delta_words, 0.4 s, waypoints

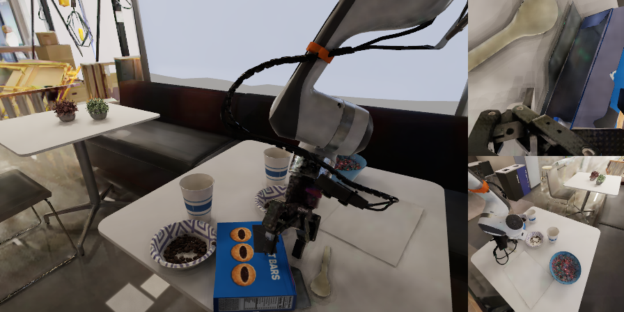R 95 414 403, -36 80 -48, -74 -56 -38, 87. Camera 444, -1 42 91, 100 1 0

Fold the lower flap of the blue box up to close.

R right 11 down 2 away 2 tipaway 5 cw 1 tipright 8 open 1
